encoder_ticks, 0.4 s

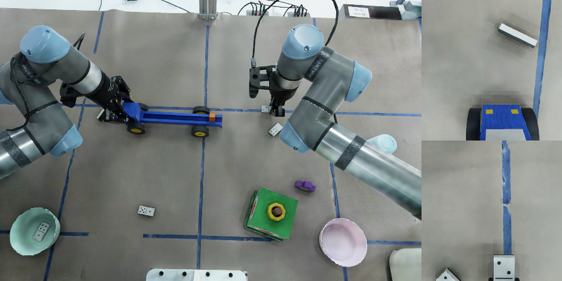R joints 44 -49 71 -78 119 -34, 594 -220 34, 0 -2 -100, 100 -2 0, 22. L joints -46 -122 -77 -129 -131 -157, 550 213 72, -2 -34 -94, 100 -1 -2, 47. Camera 195 -22 807, 35 0 -94, 2 -100 1
2553,1490,2859,1160,3400,1656,22,1521,658,1178,585,558,263,47

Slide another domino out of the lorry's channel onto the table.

2549,1494,2848,1170,3398,1658,0,1521,658,1178,585,558,263,6
